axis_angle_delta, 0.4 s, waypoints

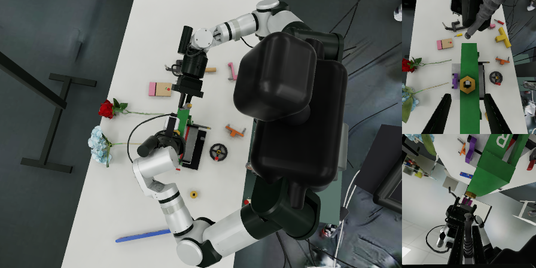R 326 -64 322, 5 94 -34, -90 -10 -42, 11. L 341 61 285, -1 -50 -87, -100 2 0, 57. Camera 198 234 1250, 5 -22 -97, -98 -22 0

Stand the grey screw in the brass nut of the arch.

right position: 0.0 0.1 0.1; rotation: 0.96 0.13 -0.25 0.2; gripper: 0.0
left position: -0.3 -0.5 0.8; rotation: -0.03 0.59 0.81 10.4; gripper: 3.6
